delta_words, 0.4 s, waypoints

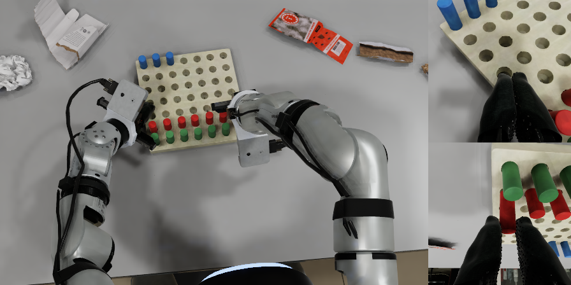R 44 906 387, -11 91 39, -98 -3 -20, 12. L -121 939 405, 41 59 69, 86 1 -52, 0. Camera 963, 0 94 34, 100 0 0

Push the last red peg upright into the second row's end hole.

R right 1 down 7 tipaway 0 close 12 L left 2 down 9 near 5 tipnear 2 ccw 1
